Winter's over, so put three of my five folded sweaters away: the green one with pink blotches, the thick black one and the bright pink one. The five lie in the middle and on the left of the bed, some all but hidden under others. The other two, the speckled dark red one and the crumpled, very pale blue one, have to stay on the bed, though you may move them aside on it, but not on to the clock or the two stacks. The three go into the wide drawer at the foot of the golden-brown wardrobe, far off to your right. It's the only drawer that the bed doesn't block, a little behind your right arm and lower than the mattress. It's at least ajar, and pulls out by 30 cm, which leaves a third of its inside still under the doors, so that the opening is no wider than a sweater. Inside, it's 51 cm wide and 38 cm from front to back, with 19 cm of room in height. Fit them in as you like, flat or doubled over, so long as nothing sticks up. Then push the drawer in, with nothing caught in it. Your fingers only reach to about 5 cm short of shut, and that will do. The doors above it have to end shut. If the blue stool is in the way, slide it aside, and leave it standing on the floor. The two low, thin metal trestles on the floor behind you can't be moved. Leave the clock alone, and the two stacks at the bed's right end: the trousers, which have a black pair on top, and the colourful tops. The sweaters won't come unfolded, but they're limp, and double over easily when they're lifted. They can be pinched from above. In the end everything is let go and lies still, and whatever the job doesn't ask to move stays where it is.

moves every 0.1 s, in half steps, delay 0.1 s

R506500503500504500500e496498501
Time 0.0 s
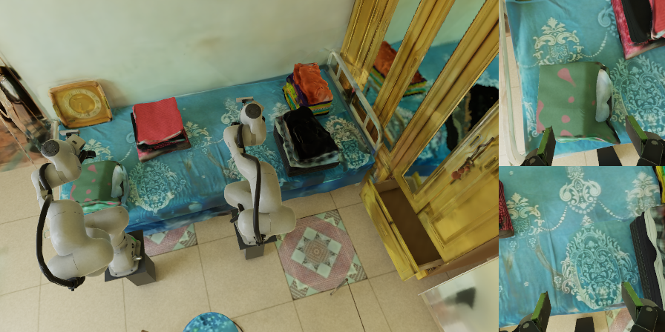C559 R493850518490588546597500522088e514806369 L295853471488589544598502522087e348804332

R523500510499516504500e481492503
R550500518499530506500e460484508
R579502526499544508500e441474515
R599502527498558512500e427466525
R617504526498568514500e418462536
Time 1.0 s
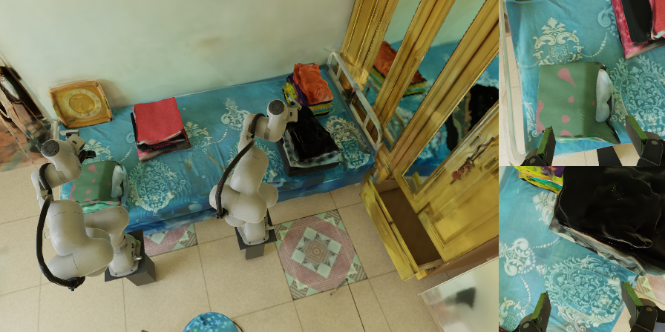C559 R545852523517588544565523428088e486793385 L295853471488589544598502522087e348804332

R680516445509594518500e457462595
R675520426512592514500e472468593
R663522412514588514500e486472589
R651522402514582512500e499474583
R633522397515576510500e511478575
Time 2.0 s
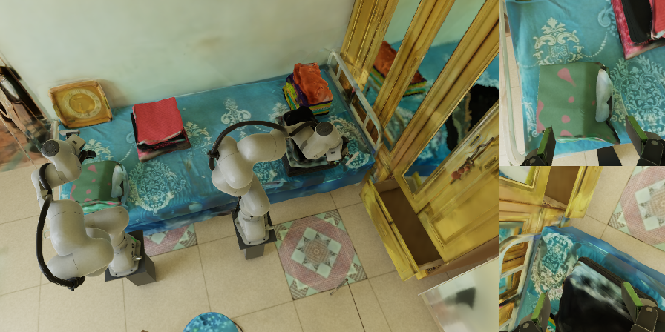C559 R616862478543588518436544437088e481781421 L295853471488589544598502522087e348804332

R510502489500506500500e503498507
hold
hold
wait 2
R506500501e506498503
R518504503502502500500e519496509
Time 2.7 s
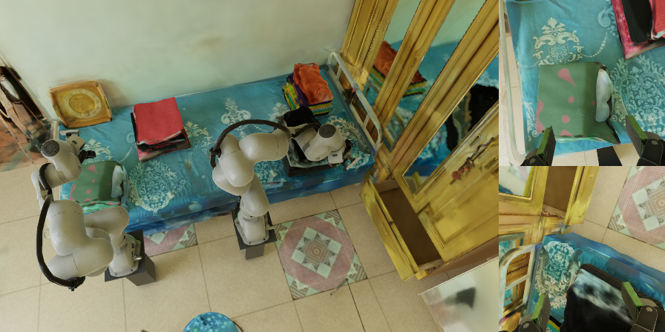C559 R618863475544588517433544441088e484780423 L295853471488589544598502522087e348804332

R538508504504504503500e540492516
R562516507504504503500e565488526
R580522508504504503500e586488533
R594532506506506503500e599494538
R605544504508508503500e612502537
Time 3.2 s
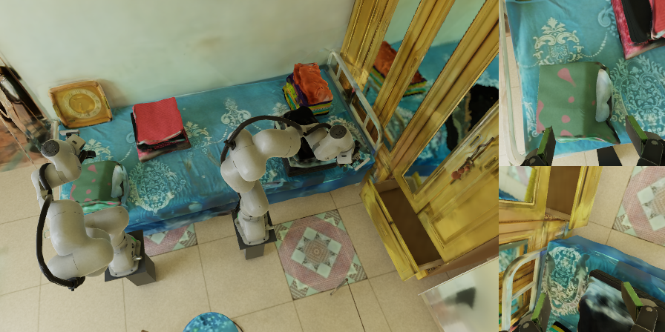C559 R631867477542589517430544445088e498779428 L295853471488589544598502522087e348804332

R617556502508508503500e625512539
R624574495506510501500e634524539
R626588485506512501500e636538535
R623602478506512503500e637554529
R617614473506512503500e636568523
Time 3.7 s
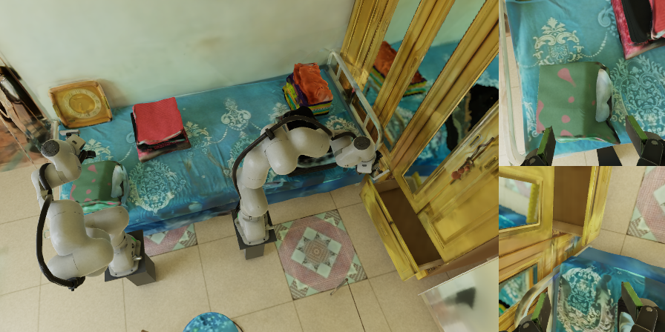C559 R661886474542589518423545455088e530785437 L295853471488589544598502522087e348804332

R610624466504514501500e629580518
R597636460504514501500e617590514
R586638456504514501500e606596508
R572636450502512500500e593600502
R556630452502512500500e577596498
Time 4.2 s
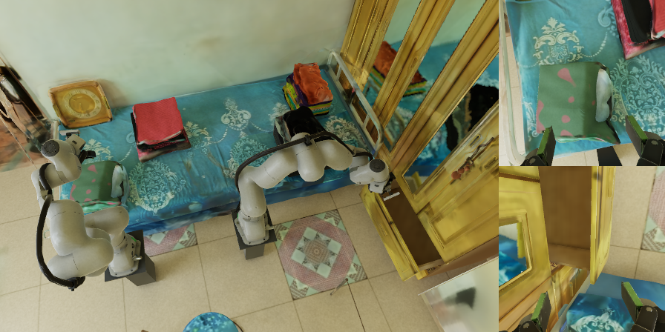C559 R686922463541590515417544467088e561806441 L295853471488589544598502522087e348804332

R541620456502510500500e561590497
R532602460502508500500e547580495
R524584465500508500500e535566495
R514560474e523548495
R508532485500504500500e512528498
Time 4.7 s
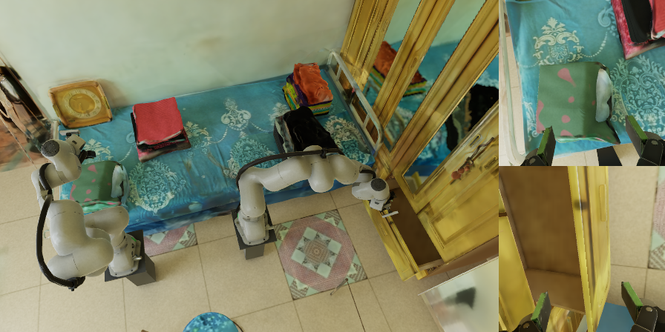C559 R694951452541590512413543475088e574827440 L295853471488589544598502522087e348804332

R505508495e504508499
R502496500
hold
hold
hold
R512524502498500498485 L487496490500496500500
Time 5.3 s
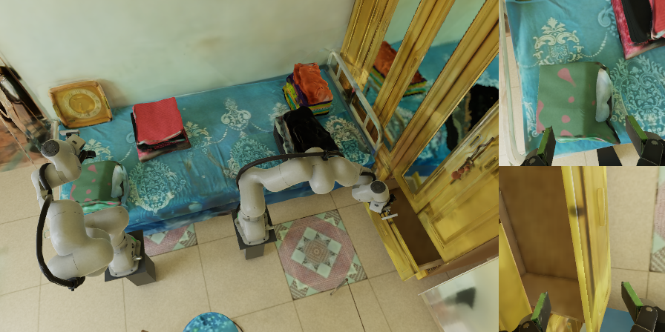C559 R695953451541590512413543476088e576832440 L295853471488589544598502522087e348804332

R525552506498500498485 L477494480500490500500
R537572508498500498487 L470490473500488500500
R540570506 L468490471502486502500
R537558508 L462488470502484500500
R523536506 L475494478500490500500
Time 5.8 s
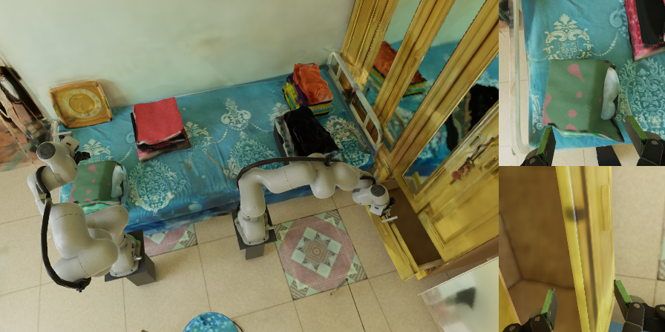C559 R700967453542590512413544476072e580845441 L289851466484589543595502532087e352807331

R521538505 L473494476500492500500
R524544504 L468490473500486500500
R512538500 L455486463500482502500
R495516495 L457486463500484502500
R483490495 L459488465502484500500
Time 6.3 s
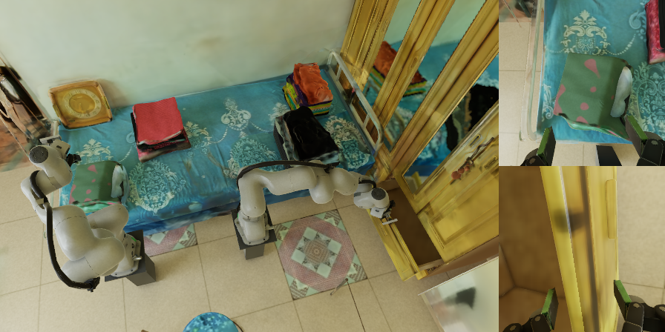C559 R704978453542590511413544476072e581858441 L279848458478589541590502544087e359809332

R480492497 L459488463502482500500
R479502495 L459488463500482500500
R477502492 L459486465500482502500
R471496491 L457486465500484500500
R465496491 L458488467500484500500
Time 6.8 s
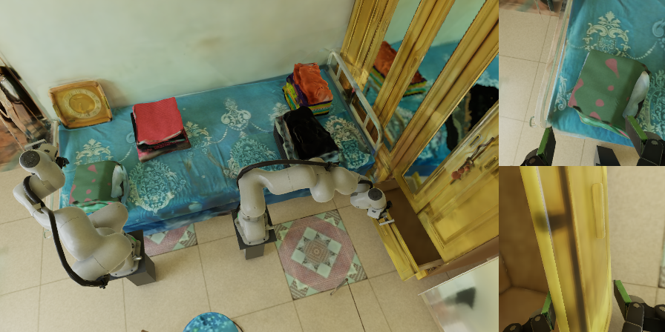C559 R699976452543590511414544476072e581853441 L268845449471588538581502558087e364809334

R453500487 L456488467500482500500
R500500500 L500500500500500500500
R500500500 L500500500500500500500
R523502508
R498506500 L487494490
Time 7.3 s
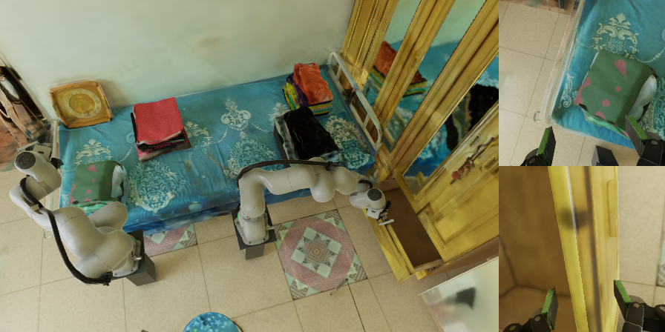C559 R698976453542590512413544475072e581851440 L264844446469588537578501563087e366809336

R499502496
hold
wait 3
R492500497 L484496487500494500500
R487500494 L466490472500486500500
R483498493 L453486462500482502500
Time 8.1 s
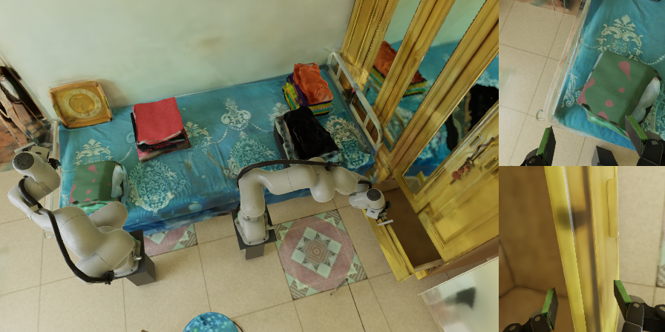C559 R697977452542590511413544475072e581852440 L262843444468588536575501566087e367808337

R483498495 L457488465500484502500
R483498495 L458488467502484500500
R483500495 L456488467502484500500
R483498495 L456488467500484502500
R483498495 L458488467500484502500
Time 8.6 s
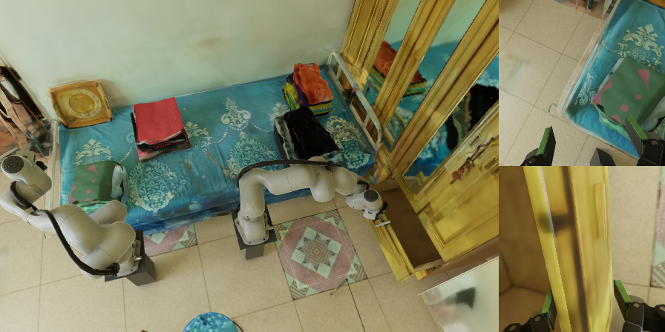C559 R693977450542590511413543475072e581848439 L250840434462587531563500577087e369805343

R483498495 L457488465500484502500
R481502495 L457486465500484500500
R475502492 L458488467500484500500
R469502491 L456488467500484502500
R461502490 L457488465500484502500
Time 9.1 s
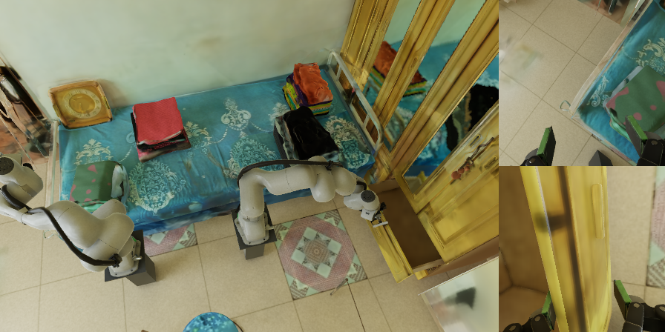C559 R689977450543590511414544476072e580845437 L241837427458587526552500585087e369801348

R457502487 L457488465500484502500
R451502486 L475490480500492500500
R446502486500502500500 L491496495
R444502485
R448502486
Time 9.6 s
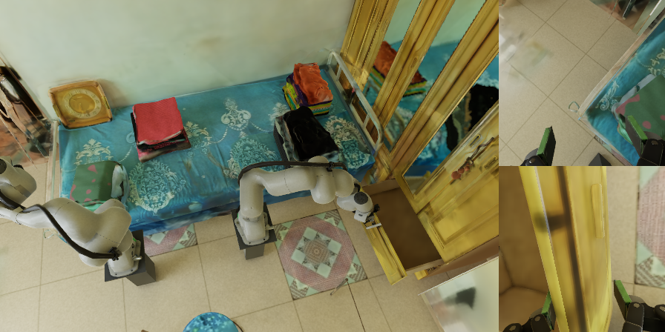C559 R678977446543590511414544476072e579839432 L234835422456587522545500589087e368798352

R467502491
R473502494
R477502494
R478500497
R478500497
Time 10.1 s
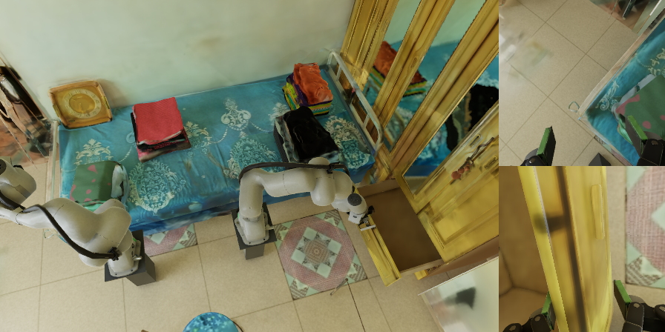C559 R672977444543590511413544477072e579836429 L234835421456587522545500589087e368798352

R480500497
R482500497
R480500497
R482500497
R482500497
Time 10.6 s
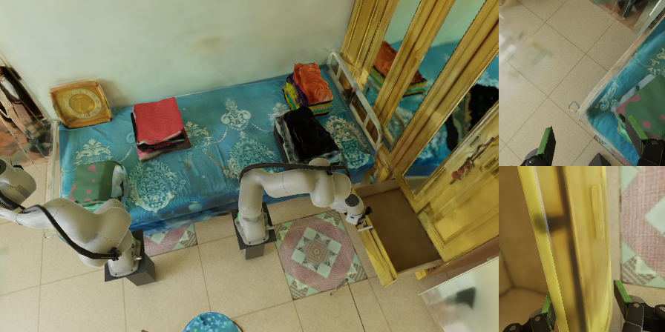C559 R668977443543590511413544477072e578835427 L234835421456587522545500589087e368798351

R486500498
R492500501
R496500501
hold
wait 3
R494462501
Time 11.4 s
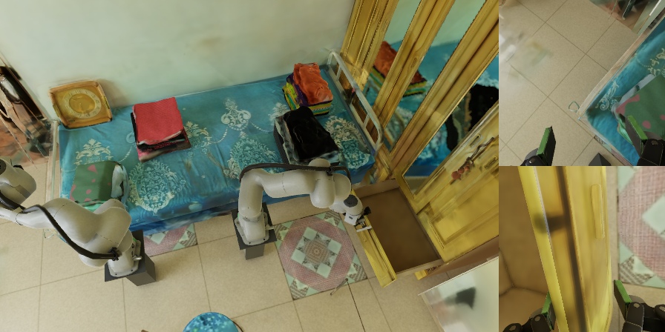C559 R666977443543590511413544476072e577832426 L234835421456587522545500589087e368798351

R492424501
R476390498500498500500
R462390500498492502500
R459394506494486501500
R471390516492480501500
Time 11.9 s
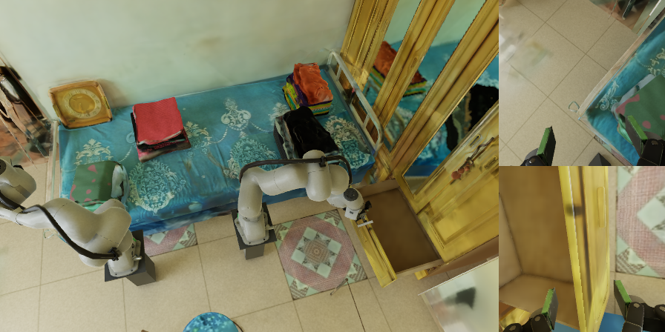C559 R661956443542590511415544472072e568815426 L234835421456587522545500589087e368798351

R479388521490478500495
R475392516490478500495
R475392516488478500500
R475390516490478500500
R477388519490480502500
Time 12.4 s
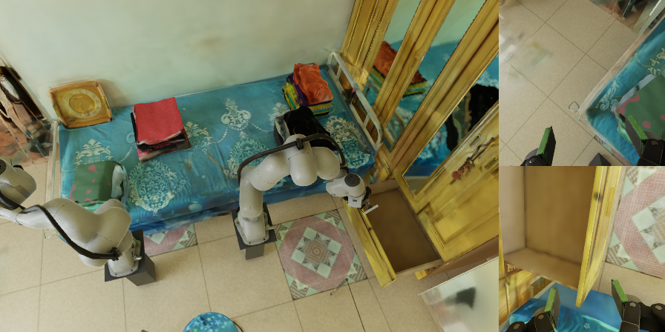C559 R654927449540591512423540450067e548794432 L234835421456587522545500589087e368798351

R475390516490480502500
R477390517488480500500
R477390519490478500500
R475390516490478500500
R477388517490478500500
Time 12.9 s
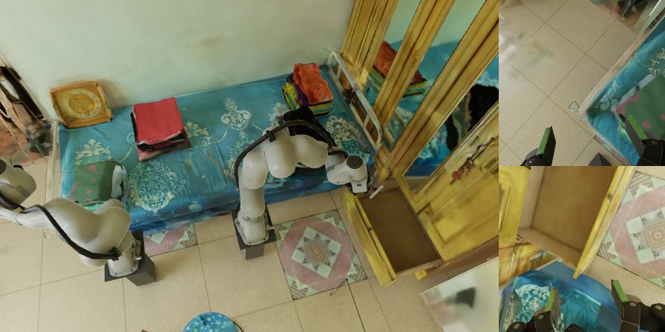C559 R647898454537592511435534432067e525782433 L234835421456587522545500589087e368798351

R477388521490478500495
R479390521490478502495
R479388519490478502495
R479388519490478500500
R477388521492478501500
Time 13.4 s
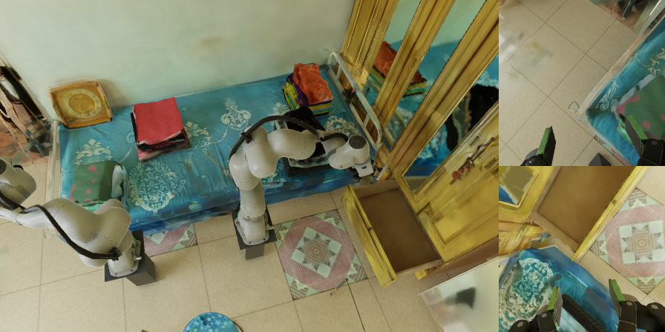C559 R641870458534593509451526416062e506778431 L234835421456587522545500589087e368798351

R477388521492480501500
R488432512496488501500
R499480504
R508508499
R508498501
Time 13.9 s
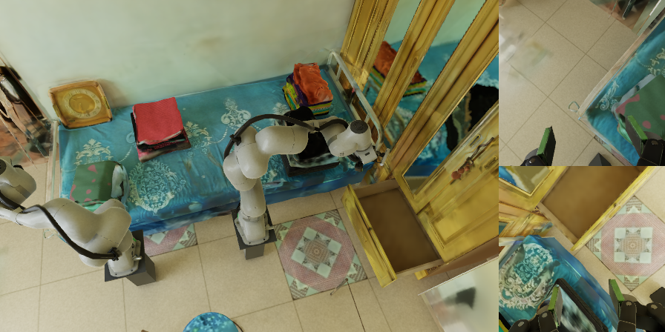C559 R636854461532594508461521410061e499778430 L234835421456587522545500589087e368798351

R504490503
R502494502
R502496502
hold
hold
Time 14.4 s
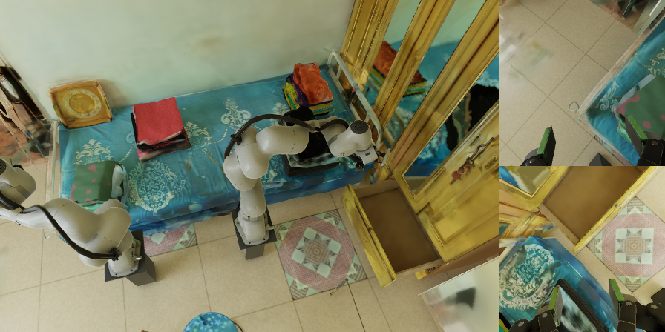C559 R637853461533594509461522410061e499778430 L234835421456587522545500589087e368798351

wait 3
R501500506e502500500
R498500526498494500500e504500501
R496500554498484500500e510500502
R493498582498476500500e517500505
R488498605498472502500e523500508
R478498632496464501500e529500510
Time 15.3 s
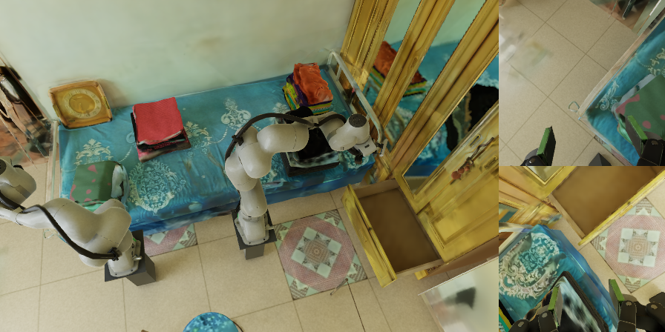C559 R635853478531594513477520405061e502778431 L234835421456587522545500589087e368798351

R466498653496458501500e530502515
R452498667496454499500e531502521
R434500680496448499500e530504527
R409500696496444499500e529506533
R386502703494440501500e528508541
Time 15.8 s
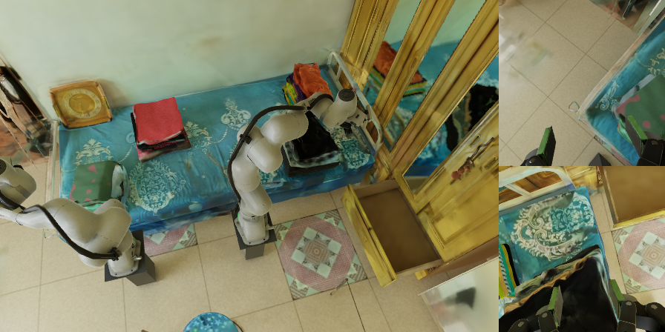C559 R618853525523595522523516404061e509779438 L234835421456587522545500589087e368798351

R364502702494438499500e523510548
R338504700494434499500e516512555
R307506693496432499500e505512557
R282508681496430499500e497516562
R261510662496430497500e484516566
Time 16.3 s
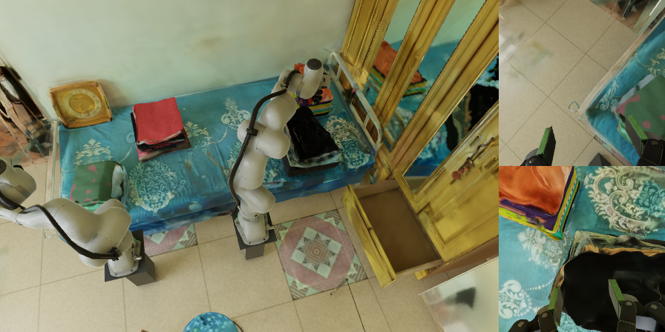C559 R571854576509596527576511436061e510782451 L234835421456587522545500589087e368798351

R235512642495428495500e469520568
R206512621495424495500e457522568
R198514593497426495500e448524563
R214514555499430496500e443524554
R209516526499432496500e434524545
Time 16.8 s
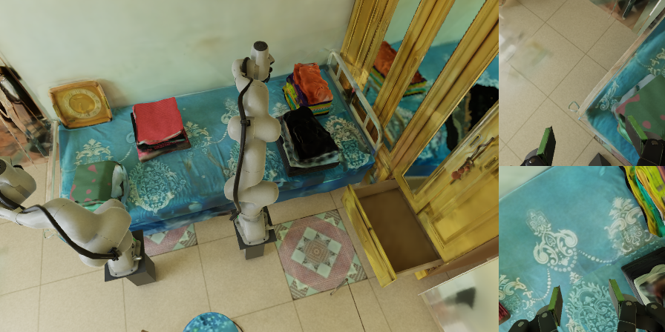C559 R502858603496597525600506493061e501787466 L234835421456587522545500589087e368798351

R205518497497434495500e427526539
R219518475499436496500e424528531
R236518453499438496500e424528521
R252518432499442496500e424526511
R274518419499448496500e427526503
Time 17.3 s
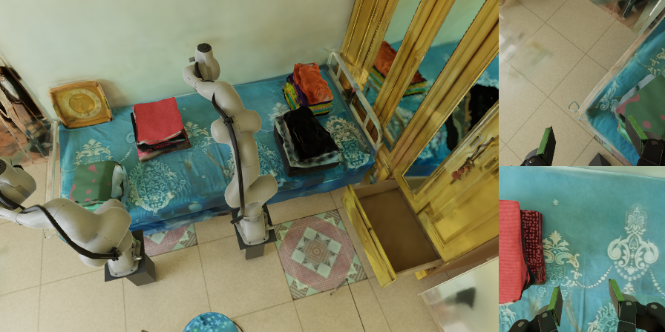C559 R425863596486597518585503553061e482793473 L234835421456587522545500589087e368798351

R301516413500452498500e434524496
R326514409500456498500e441520491
R354512411500462498500e447518488
R379512421500470498500e455516489
R409510435500476498500e465514489
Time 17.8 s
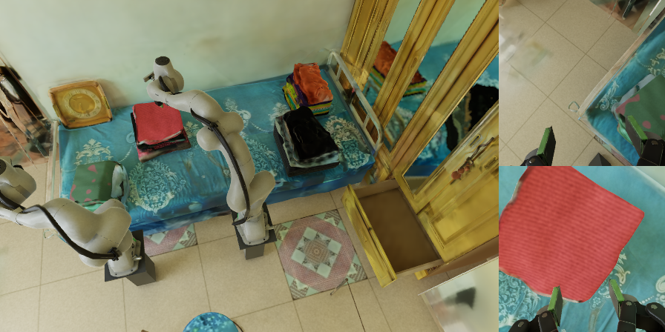C559 R377867571482598511555501583061e466799471 L234835421456587522545500589087e368798351

R438506454500482498500e475510492
R469502477500490500500e487504494
R491500495e496500497
R501500504
hold
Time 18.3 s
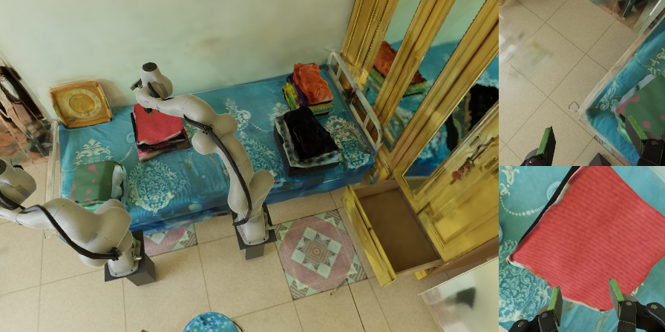C559 R365868562482598509545500589061e460801470 L234835421456587522545500589087e368798351

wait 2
R497530508502502500500
R496558512
R496578516502504500500
R496570516
R496564516502504500500
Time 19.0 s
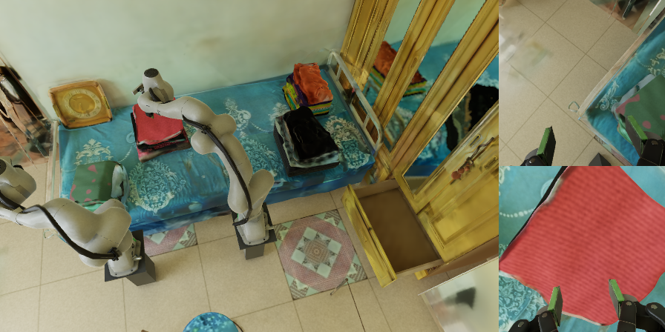C559 R364880564482598510547500588061e459803471 L234835421456587522545500589087e368798351

R496562514
R497540510
R499528506
R499524504
R499534504
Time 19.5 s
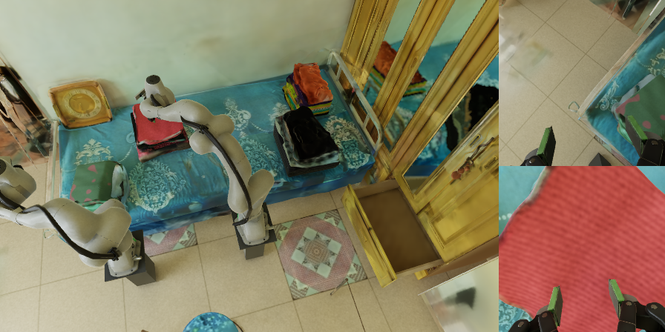C559 R363892567482598510548500588061e457807474 L234835421456587522545500589087e368798351

R499520504
R500512500
R502512500
R502518500
R500510502
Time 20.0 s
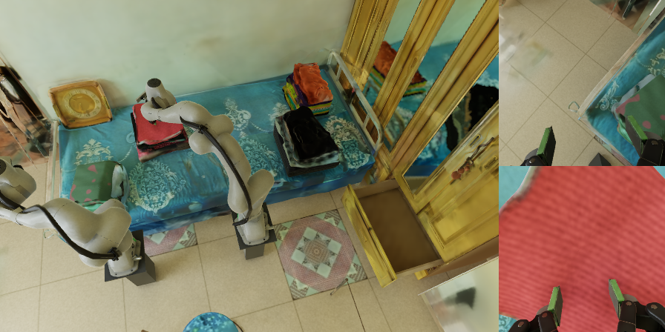C559 R363898567482598511548499588061e456808475 L234835421456587522545500589087e368798351

R500508500
R500510500
R500516500
R500514502
R500510500
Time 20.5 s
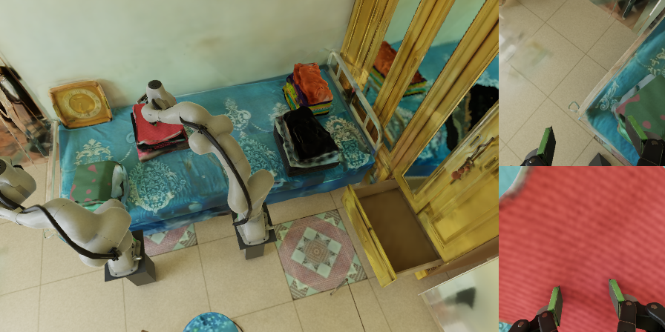C559 R363900567482598511548499588061e455809475 L234835421456587522545500589087e368798351

R500508500
R500508500
R500508500
R500508500
R500508500
R500508500
R500508500
R500508500
R500508500
R500508500
R500508500
R500508500
R500508500500502500460
R500508500500502500460
R500508500500502500460
R505510507500500498460
